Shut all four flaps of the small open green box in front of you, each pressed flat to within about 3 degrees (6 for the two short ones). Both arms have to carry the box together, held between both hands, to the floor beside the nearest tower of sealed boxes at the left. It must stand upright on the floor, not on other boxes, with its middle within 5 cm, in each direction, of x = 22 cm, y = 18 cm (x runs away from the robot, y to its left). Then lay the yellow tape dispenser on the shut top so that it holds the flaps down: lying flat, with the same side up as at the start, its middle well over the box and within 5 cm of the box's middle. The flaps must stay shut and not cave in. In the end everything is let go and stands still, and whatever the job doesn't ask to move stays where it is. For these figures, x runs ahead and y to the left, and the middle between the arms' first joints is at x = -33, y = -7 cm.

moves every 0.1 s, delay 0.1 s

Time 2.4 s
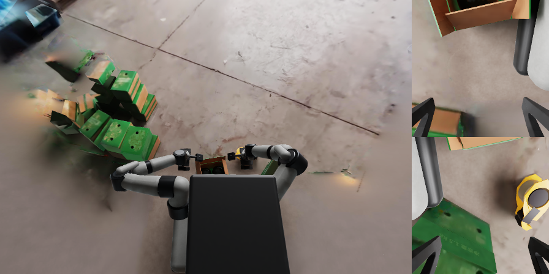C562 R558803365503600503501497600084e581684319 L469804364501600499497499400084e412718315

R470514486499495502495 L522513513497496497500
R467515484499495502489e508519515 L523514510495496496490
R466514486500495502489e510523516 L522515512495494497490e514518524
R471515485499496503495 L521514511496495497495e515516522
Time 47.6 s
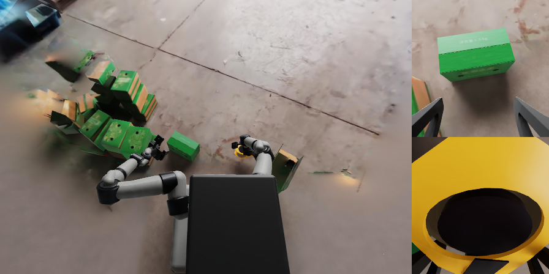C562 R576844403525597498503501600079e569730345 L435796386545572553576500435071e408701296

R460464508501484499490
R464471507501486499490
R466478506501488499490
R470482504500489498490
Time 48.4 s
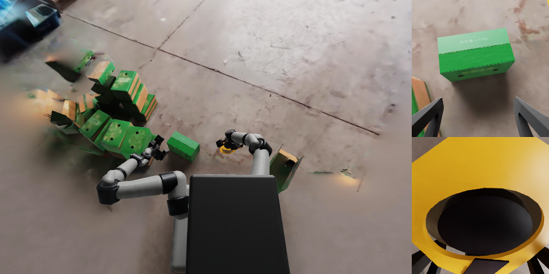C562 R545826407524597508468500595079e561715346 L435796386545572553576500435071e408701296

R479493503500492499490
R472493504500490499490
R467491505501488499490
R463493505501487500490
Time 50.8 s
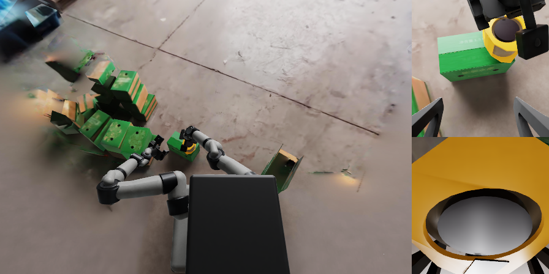C562 R469823413507597523404500529079e515732342 L435796386545572553576500435071e408701296

R489499509501488500490e531525521
R502506512502495498490e523530513
R504514506
R498516498
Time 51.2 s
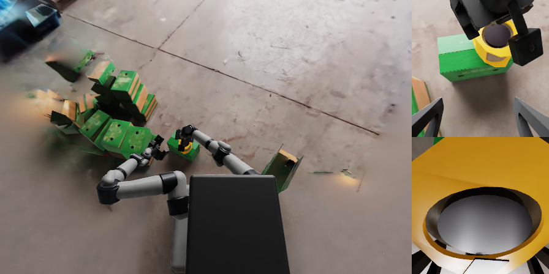C562 R466823417506596526402500520079e522738347 L435796386545572553576500435071e408701296

R491509497
R487502497
R490500499
R494502500e501513497
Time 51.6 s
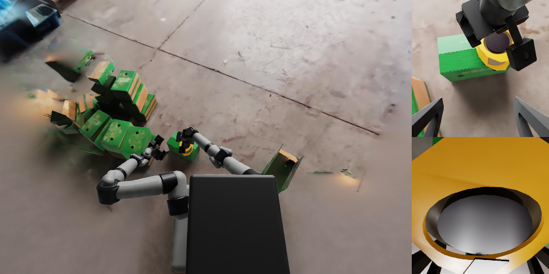C562 R466829416506597525402501519079e522746347 L435796386545572553576500435071e408701296

R496503500e501513497
R496505498
R496505497
R496504497
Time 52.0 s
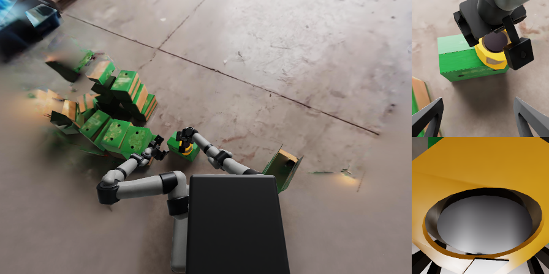C562 R466829417508596526402502519079e522748346 L435796386545572553576500435071e408701296

R496504496
R496504496
R497504497
R497504497
R497504497
R497504497
R496504496
R496504496
R496504496
R497504497
R497504497
R496504496
R498502498499499502509
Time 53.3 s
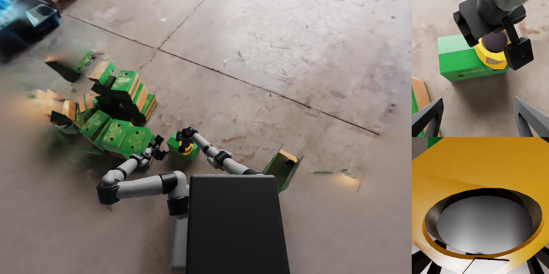C562 R466829417508596526402503519079e522749346 L435796386545572553576500435071e408701296

R501501500
R500500501500500502514
R499500500500500501511
R499500501501499500507
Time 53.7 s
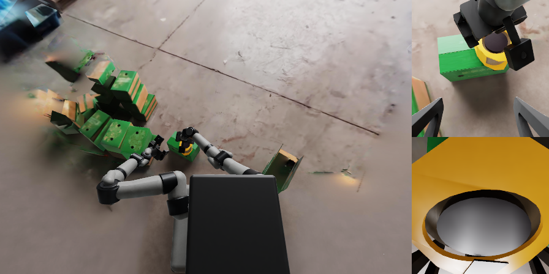C562 R465829417506597524402501519088e522749346 L435796386545572553576500435071e408701296

hold
hold
hold
R499492500
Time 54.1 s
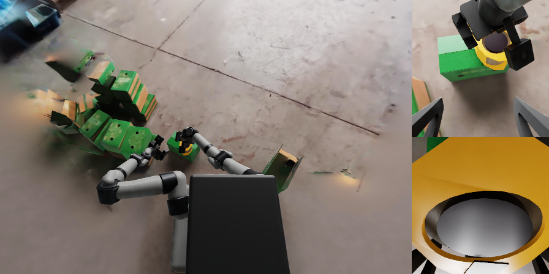C562 R466829417506597525402501519089e522749346 L435796386545572553576500435071e408701296

R500486500
R503482504e513508501
R506482505e512510501
R503486500
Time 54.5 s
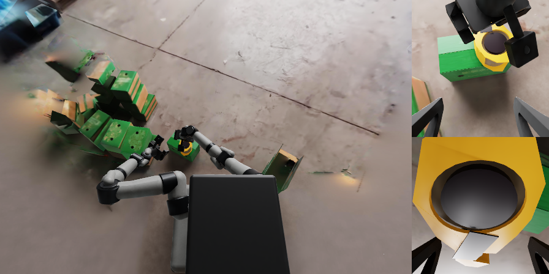C562 R464822418504596527402499518089e526749347 L435796386545572553576500435071e408701296

R505489498
R509480497
R510472494
R522473489
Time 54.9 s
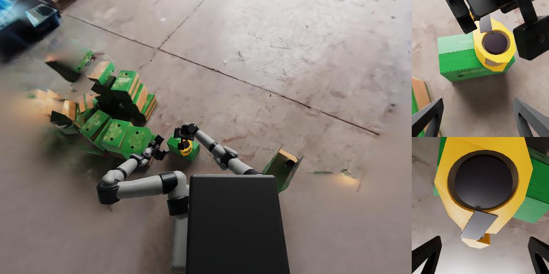C562 R465814416504596526402499518089e532753347 L435796386545572553576500435071e408701296

R533476484
R532489485e543500503
R524500490e533487506
R519499496
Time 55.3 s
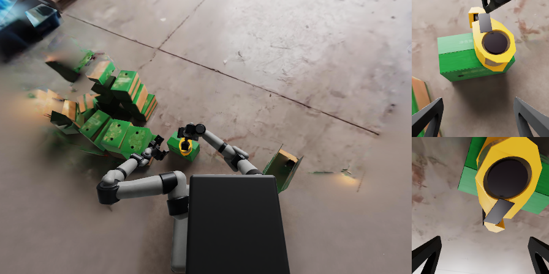C562 R474806410504597525402500518089e546757347 L435796386545572553576500435071e408701296

R513493498
R509496495e514486504
R509499496e513481505
R509497499
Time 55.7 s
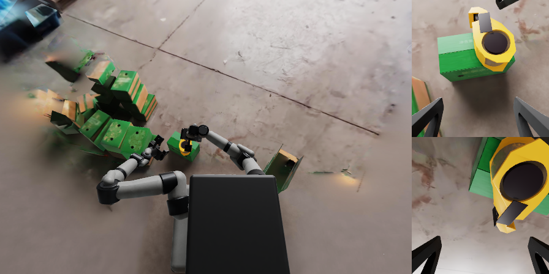C562 R478804408505597526402500518089e554752348 L435796386545572553576500435071e408701296

R508498500
R506499497e508485503
R506499496e508480504
R506497500
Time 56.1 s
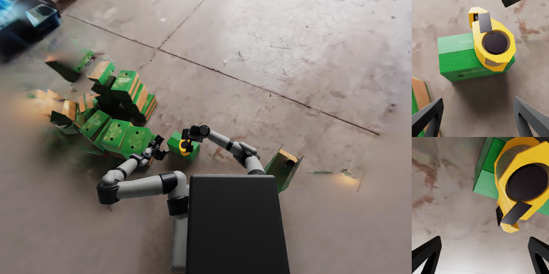C562 R480803407504597526402500517089e557748349 L435796386545572553576500435071e408701296

R505499502
R502502499
R501502498
R500502498
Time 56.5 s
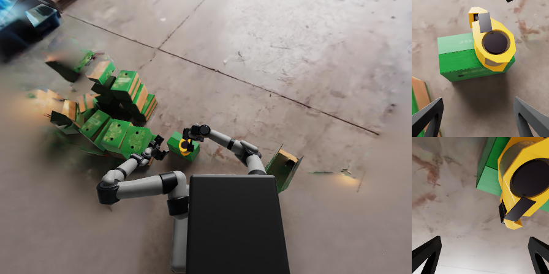C562 R481802408505596526402500518089e558746349 L435796386545572553576500435071e408701296

R500501498
hold
hold
hold
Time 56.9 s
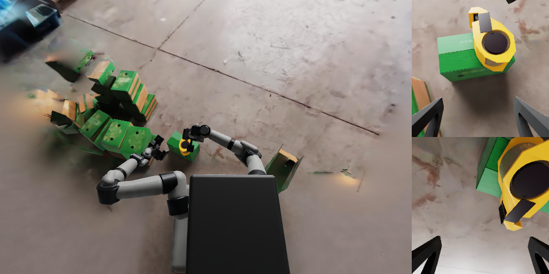C562 R481802407505596526402500518089e558746349 L435796386545572553576500435071e408701296

hold
hold
hold
hold
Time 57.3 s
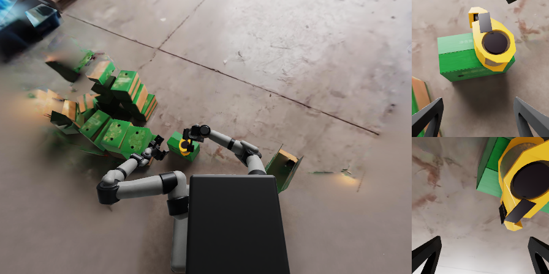C562 R481803407505596526402500518089e558746349 L435796386545572553576500435071e408701296

hold
hold
hold
hold
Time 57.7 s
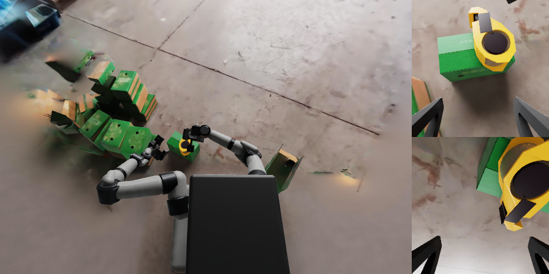C562 R481803407505596526402500518089e558746349 L435796386545572553576500435071e408701296

hold
hold
hold
hold
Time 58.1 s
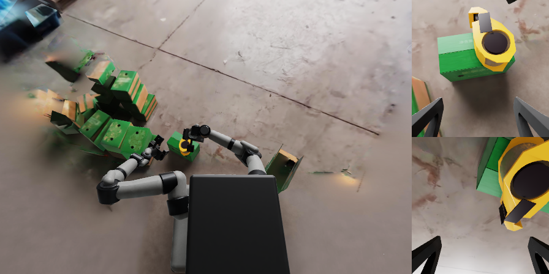C562 R481803407505596526402500518089e558746349 L435796386545572553576500435071e408701296

done
